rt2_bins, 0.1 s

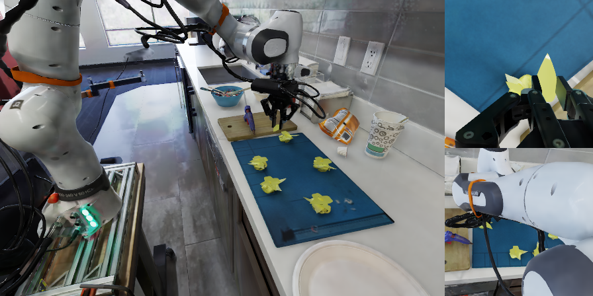R 625 103 83, 1 -2 -100, -66 75 -2, 24. Camera 289 -535 451, 17 82 -55, 97 -22 -4

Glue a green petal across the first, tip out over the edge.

0 132 128 128 127 128 114 254
